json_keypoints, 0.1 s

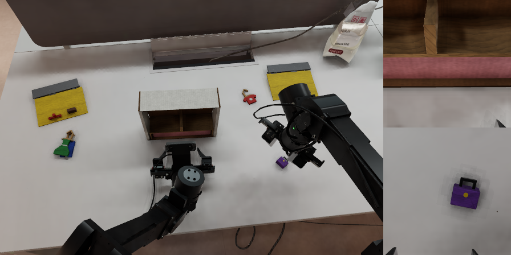R 447 -248 93, 17 -2 -99, -72 -68 -11, 49. L 494 12 26, 93 -3 -38, -3 -100 -1, 87. Camera 155 7 756, 50 -3 -87, -8 -100 0
{"right": {"points": [426.9, -245.0, 211.4, 472.1, -224.1, 96.9, 422.1, -271.2, 89.4]}, "left": {"points": [383.0, 14.9, 71.7, 492.3, -42.1, 25.9, 495.7, 65.3, 26.6]}}

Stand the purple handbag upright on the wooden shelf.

{"right": {"points": [433.4, -257.4, 208.3, 471.9, -238.1, 91.0, 418.8, -282.9, 86.9]}, "left": {"points": [382.9, 14.7, 71.5, 492.3, -42.0, 25.6, 495.6, 65.2, 26.3]}}
